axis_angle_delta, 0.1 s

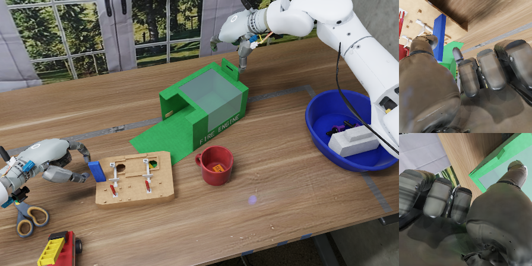R 752 -243 206, 22 -24 -94, -90 -42 -11, 90, tips -71 -111 232, -68 -219 233, -23 -142 136, -2 -144 133, 17 -151 126. L 574 210 94, -2 -41 -91, 99 -14 4, 31, tips -78 143 219, -79 183 221, -45 148 126, -24 150 123, -4 157 116. Camera 39 67 852, 59 -17 -79, -28 -96 0

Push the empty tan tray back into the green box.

right position: 0.2 -0.6 -2.1; rotation: -0.29 0.93 -0.22 0.6; gripper: 9.2; thumb: 0.0 -0.1 0.0; index: 0.0 0.1 0.0; middle: 0.0 0.0 0.0
left position: -0.3 -0.8 -1.9; rotation: -0.50 0.86 0.10 0.3; gripper: 2.9; index: 0.0 0.1 0.0; ring: 0.0 0.0 0.0
